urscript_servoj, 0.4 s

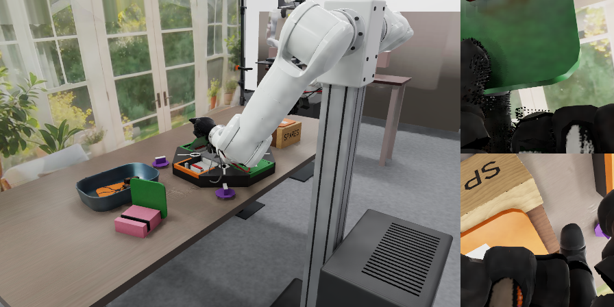R joints -45 -2 3 -127 43 37 -32, 364 -284 139, 30 70 -64, -63 65 42, 22, tips -6 -139 193, 4 -155 186, 0 -131 118, 8 -123 102, 20 -127 101. L joints 62 -74 -23 -67 55 34 30, 540 -37 95, 47 -54 -70, 85 7 52, 4, tips -17 153 185, -6 151 173, -19 132 96, -3 134 89, 8 132 78. Camera -325 938 550, 56 -73 -38, -79 -61 0
servoj([-0.7856, -0.0294, 0.0476, -2.2235, 0.7516, 0.6474, -0.5531]) # right
rq_move(192) # right
set_thumb([-0.006, -0.139, 0.193]) # right
set_index([0.004, -0.155, 0.186]) # right
set_middle([0.000, -0.131, 0.118]) # right
set_ring([0.008, -0.123, 0.102]) # right
set_little([0.020, -0.127, 0.101]) # right
servoj([1.0801, -1.2882, -0.4015, -1.1681, 0.9531, 0.5988, 0.5269]) # left
rq_move(244) # left
set_thumb([-0.017, 0.153, 0.185]) # left
set_index([-0.006, 0.151, 0.173]) # left
set_middle([-0.019, 0.132, 0.096]) # left
set_ring([-0.003, 0.134, 0.089]) # left
set_little([0.008, 0.132, 0.078]) # left

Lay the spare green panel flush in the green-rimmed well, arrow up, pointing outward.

rq_move(183) # right
set_thumb([-0.006, -0.139, 0.192]) # right
set_index([0.004, -0.154, 0.185]) # right
servoj([1.0995, -1.2883, -0.3992, -1.1575, 0.9492, 0.5979, 0.5368]) # left
rq_move(255) # left
